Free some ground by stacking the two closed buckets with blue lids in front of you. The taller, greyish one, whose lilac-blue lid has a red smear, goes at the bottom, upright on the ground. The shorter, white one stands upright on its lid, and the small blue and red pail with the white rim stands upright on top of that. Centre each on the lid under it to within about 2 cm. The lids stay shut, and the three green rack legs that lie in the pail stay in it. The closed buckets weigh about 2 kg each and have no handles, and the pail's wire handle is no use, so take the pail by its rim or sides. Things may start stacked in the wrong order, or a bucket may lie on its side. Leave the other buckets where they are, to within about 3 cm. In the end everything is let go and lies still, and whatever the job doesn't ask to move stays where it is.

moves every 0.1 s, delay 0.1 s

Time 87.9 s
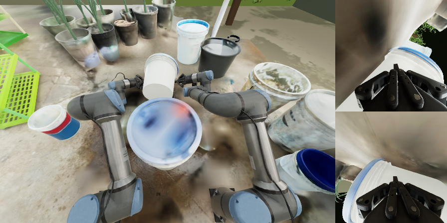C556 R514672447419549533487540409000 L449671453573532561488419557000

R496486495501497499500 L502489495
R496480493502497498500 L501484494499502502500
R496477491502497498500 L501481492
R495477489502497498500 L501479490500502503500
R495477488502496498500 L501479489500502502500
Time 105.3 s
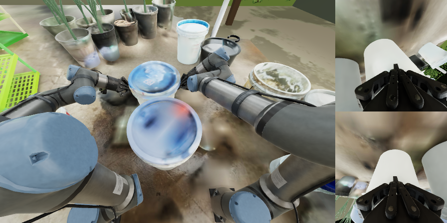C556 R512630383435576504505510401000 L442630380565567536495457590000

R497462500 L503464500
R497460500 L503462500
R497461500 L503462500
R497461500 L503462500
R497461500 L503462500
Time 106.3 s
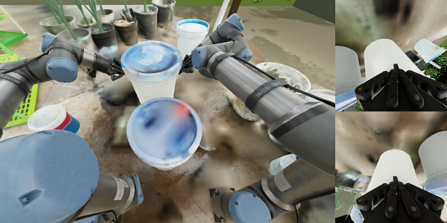C556 R512600383435576504505510401000 L442600380565567536495457590000

R497482500 L503484500
R497488500 L503490500
R497493500 L503494500
R497497499 L503497500
R497497499 L503497500
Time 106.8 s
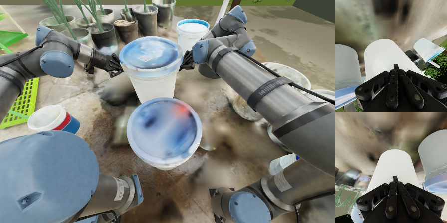C556 R512595383435576505505510401000 L442595380565568536495457590000

R497497499 L503497500
R497497500 L503497500
R497497500 L503498500
R497497500 L503498499
R497497499 L503498499
R497497499 L503498500
R497497499 L503498500
R497498500 L503498500
R497498500 L503498500
R497493500 L503493500
R497488499 L503489500
R497482499 L503483500
R497480499 L504480500
R497473500 L503473500
R497469500 L503470500
R497464500 L503465499
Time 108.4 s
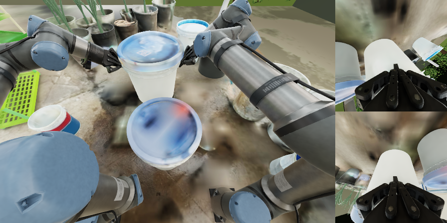C556 R512588383435576504505510401000 L442588380565568536495457590000

R497463499 L503463499
R497462499 L503461499
R497462499 L503461499
R497463498 L503463498
R497463496 L503463497
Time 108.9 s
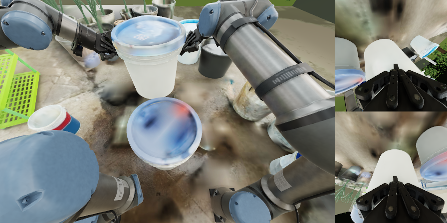C556 R513571383435576505505510401000 L442571380564568536495457590000

R497463493 L504464494
R497463492 L504463493
R498464489 L504464489
R499466487 L505464487
R500469481 L506468482
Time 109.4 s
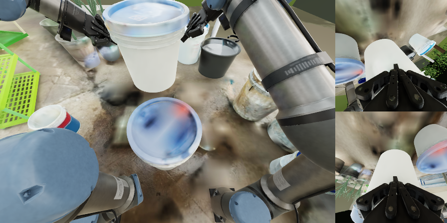C556 R513555379435576505505510401000 L443556377564568536495457590000

R501469477 L507469478
R502474472 L507474472
R502478470 L508478470
R503486466 L509485467
R504491465 L509490466
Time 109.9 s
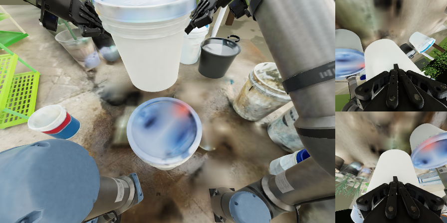C556 R515545370435575505505511401000 L445545367564568536495457590000

R504495466 L509495466
R504497469 L508497469
R502498474 L507499474
R501499478 L506498478
R501498483 L505498483
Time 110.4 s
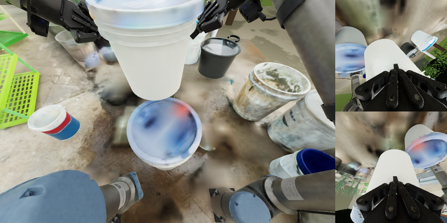C556 R518543354435576505505510401000 L448543352565568536496457590000

R500499486 L505498486
R499498492 L504498492
R498498497 L503498497
R498498499 L502498500
R498498499 L502499500
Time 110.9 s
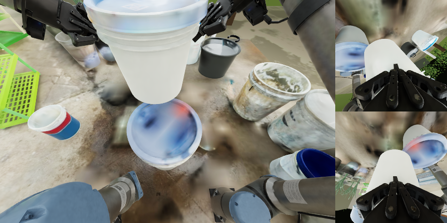C556 R519543350435576505505510401000 L449543347565568536496457590000

R498498500 L502499500
R497498500 L502499500
R497498500 L502498500
R497498500 L502498500
R498498500 L502498500
R498498500 L502498500
R498498500 L502498500
R498498500 L502498500
R498498500 L502498500
R498498495 L503498495
R499498490 L504498490
R500499484 L505499483
R501499481 L506499480
R502499474 L507499474
R503498470 L508499470
R504499465 L509499465
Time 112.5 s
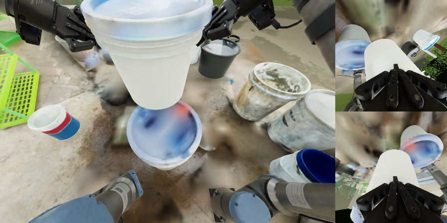C556 R520544341435576505505510401000 L450544339565567536495457590000

R505499464 L509500464
R505500462 L510500462
R505499463 L509500462
R505499463 L509500462
R505499463 L509500463
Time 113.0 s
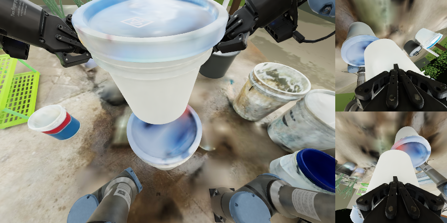C556 R524544324435576505505510401000 L454544322565567536496457590000

R505500463 L509500463
R505500463 L509500463
R504500467 L508500467
R504500470 L508500470
R502499477 L506499477
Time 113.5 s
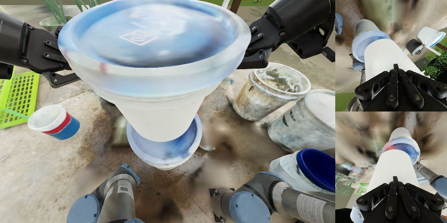C556 R527544308435575505505511401000 L457545306565567536496457590000

R502499481 L506500480
R500499486 L504499486
R500500488 L505500487
R499499493 L503499493
R499499497 L503499496
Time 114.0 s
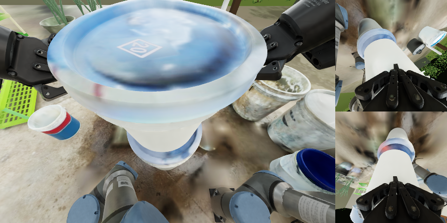C556 R528545301435575505505511401000 L458545298565567536496456590000

R498499500 L502499499
R498499500 L502499499
R498499500 L502499499
R498499500 L502499500
R498499500 L502499500
R498499500 L502499500
R498499500 L502499499
R498498500 L502499499
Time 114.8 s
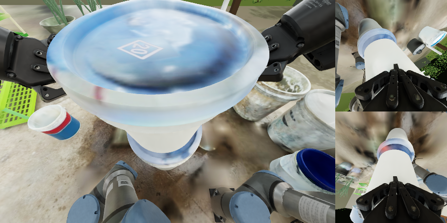C556 R528545300435575505505511401000 L458545298564568536496456590000

R498498500 L502499500
R498498500
R498498500
R498498500 L502500500
R498498500 L502500500
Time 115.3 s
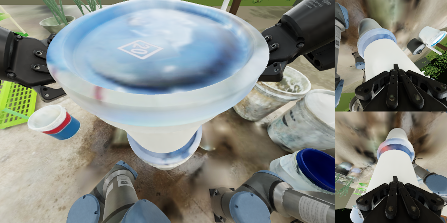C556 R528545300435576505505511401000 L458545298565567536496456590000

R498503500 L502504500
R499507500 L503508499
R499510500 L503511499
R499509501 L503510499
R498508501 L503509500
R499507500 L503508500
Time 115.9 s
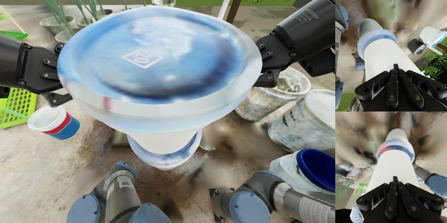C556 R529549300435576505505510401000 L459549298565567536496456590000

R499505500 L503506500
R499503500 L503504500
R498503502 L502504502
R498503504 L501504504
R499504506 L500504505
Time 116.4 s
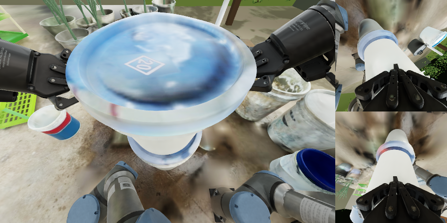C556 R529552300435576505505511401000 L459551298565567536496456590000

R499504506 L500504505
R502502504 L497503503
R504501502 L495501501
R505501501 L495500500
R502501501 L497500500
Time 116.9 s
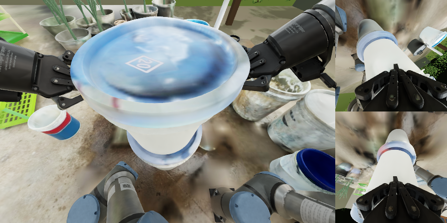C556 R530553302434575505505511401000 L458552299565567536496456590000

hold
hold
hold
hold
R504501501 L492501500
R507501501 L484502500
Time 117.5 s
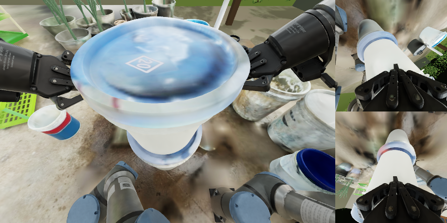C556 R530553302434575505505511401000 L458553299565567536496456590000

R515502501 L468510502501501503540
R520502501 L457517503501503506540
R528504504500501500540 L444530508502505513540
R531506506500500500540 L437537511501507518536
R533509510500500500540 L433543514502507521524
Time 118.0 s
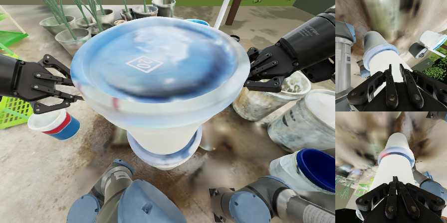C556 R539554303434575505505511401008 L440560301559573534504455589032

R532510511500500500540 L433542515501507522512
R532511513500500500540 L433542515501506522500
R532510513500500500540 L432541515500506522500
R528509512500500500538 L431541513500506521500
R524508510500500500526 L431540513499506521500
